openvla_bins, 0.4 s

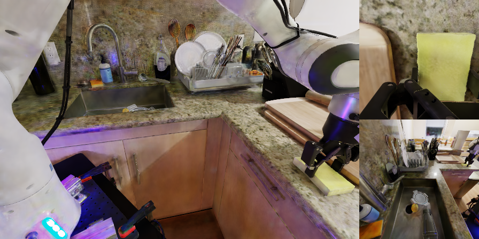R 369 137 460, 1 87 49, -99 7 -10, 69. Camera 366, -1 -87 -49

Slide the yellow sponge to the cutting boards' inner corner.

128 128 128 128 128 128 50
